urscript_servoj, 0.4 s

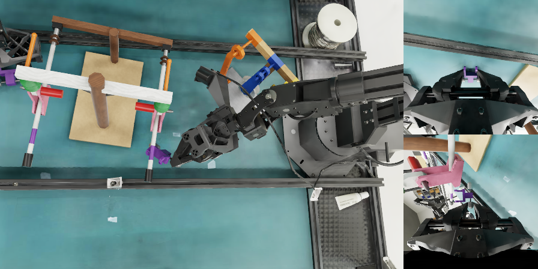R joints -2 -9 56 -82 -23 157, -69 -114 96, -36 68 -64, 22 -60 -77, 14. L joints 24 2 44 5 44 -79, 127 219 17, 7 1 -100, 17 -99 0, 35. Camera -171 -3 758, 22 -22 -95, -3 -97 22
servoj([-0.0293, -0.1589, 0.9835, -1.4292, -0.3928, 2.7406]) # right
rq_move(209) # right
servoj([0.4236, 0.0387, 0.7733, 0.0912, 0.7639, -1.3730]) # left
rq_move(143) # left

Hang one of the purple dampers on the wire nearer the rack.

servoj([-0.0397, -0.1504, 0.9823, -1.3918, -0.4168, 2.7112]) # right
rq_move(255) # right
rq_move(96) # left
